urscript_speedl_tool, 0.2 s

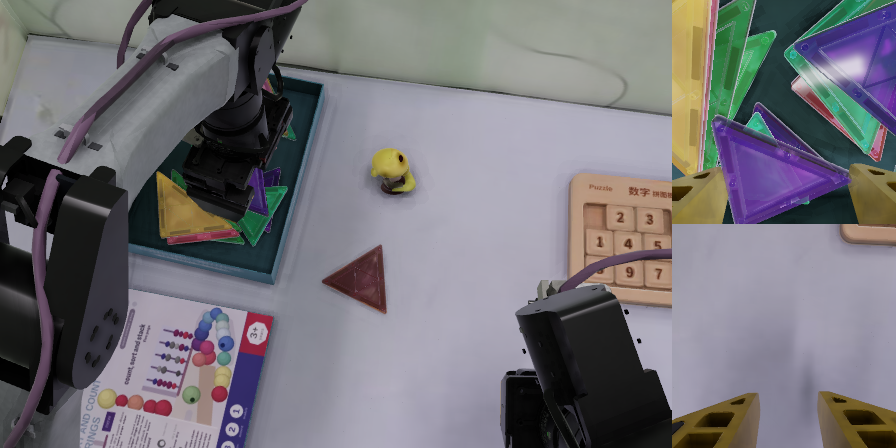R 172 690 109, 1 94 34, 100 0 -2, 29. L -92 778 349, -1 100 -3, 36 3 93, 61. Camera 817, 0 94 35, 100 0 0

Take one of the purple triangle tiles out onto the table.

speedl(in_tool([0.000, 0.000, 0.000, 0.00, 0.00, 0.00]), a=5) # right
rq_move(173) # right
speedl(in_tool([-0.002, -0.001, 0.002, 0.02, 0.02, 0.00]), a=5) # left
rq_move(110) # left
